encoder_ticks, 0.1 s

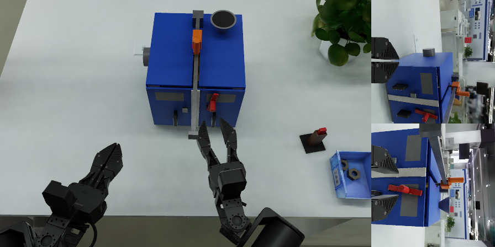R joints -4 -27 39 -123 -24 16 -38, 517 -52 170, 98 18 -9, 18 -98 -1, 38. L joints -31 86 -73 -138 58 -15 42, 441 186 184, 92 -28 -26, -29 -96 0, 4. Camera 159 4 871, 46 2 -89, 1 -100 -1
2006,1741,2495,652,1780,2230,1612,38,1695,3025,1214,473,2713,1874,2521,4

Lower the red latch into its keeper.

1991,1749,2489,669,1775,2232,1622,38,1695,3025,1214,473,2713,1874,2521,3
